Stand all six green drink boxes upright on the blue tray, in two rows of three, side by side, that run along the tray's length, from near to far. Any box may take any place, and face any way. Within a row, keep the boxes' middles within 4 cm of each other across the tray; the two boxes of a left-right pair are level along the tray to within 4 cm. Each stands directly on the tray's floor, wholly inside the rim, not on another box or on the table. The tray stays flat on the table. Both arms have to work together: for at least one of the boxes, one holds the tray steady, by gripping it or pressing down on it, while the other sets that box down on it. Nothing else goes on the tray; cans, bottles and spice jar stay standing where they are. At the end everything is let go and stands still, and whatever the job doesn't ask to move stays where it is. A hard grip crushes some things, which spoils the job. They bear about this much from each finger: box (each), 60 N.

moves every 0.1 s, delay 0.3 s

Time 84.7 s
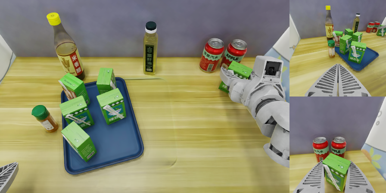C554 R570624363510549587599502488077e565598209 L425619287528554579594502465000e432558140

R501480501
R501470502
R502478502
R501489502
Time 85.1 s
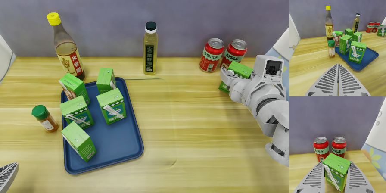C554 R569621362509550586599502489077e564598209 L425619287528554579594502465000e432558140

R501496501
R501496501
R501496502
R501497501
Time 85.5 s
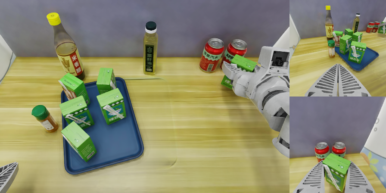C554 R569617362509549586599502488077e563597211 L425619287528554579594502465000e432558140

hold
hold
hold
hold
